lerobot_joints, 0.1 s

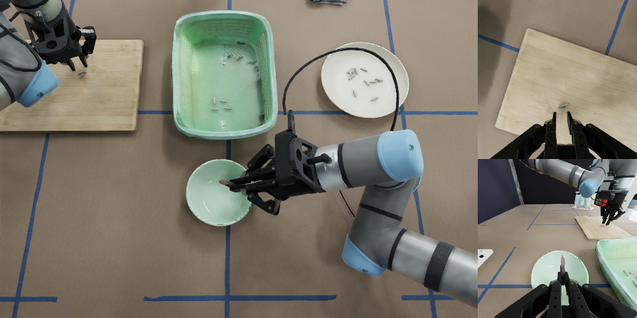R joints 29 -58 68 0 117 5, 401 -25 79, 1 82 -57, 100 -1 0, 11. L joints -55 -136 -53 -113 -125 115, 704 334 39, 0 0 -100, -33 94 0, 25. Camera 189 -18 796, 35 -1 -94, -1 -100 1
{"right_j1.pos": 29.0, "right_j2.pos": -57.5, "right_j3.pos": 67.9, "right_j4.pos": 0.3, "right_j5.pos": 117.0, "right_j6.pos": 4.8, "right_grip.pos": 12, "left_j1.pos": -55.0, "left_j2.pos": -135.7, "left_j3.pos": -52.9, "left_j4.pos": -113.2, "left_j5.pos": -125.0, "left_j6.pos": 114.7, "left_grip.pos": 29}

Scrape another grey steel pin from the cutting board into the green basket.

{"right_j1.pos": 29.0, "right_j2.pos": -57.5, "right_j3.pos": 67.9, "right_j4.pos": 0.3, "right_j5.pos": 117.0, "right_j6.pos": 4.8, "right_grip.pos": 0, "left_j1.pos": -54.7, "left_j2.pos": -135.5, "left_j3.pos": -52.8, "left_j4.pos": -113.6, "left_j5.pos": -124.9, "left_j6.pos": 114.5, "left_grip.pos": 29}
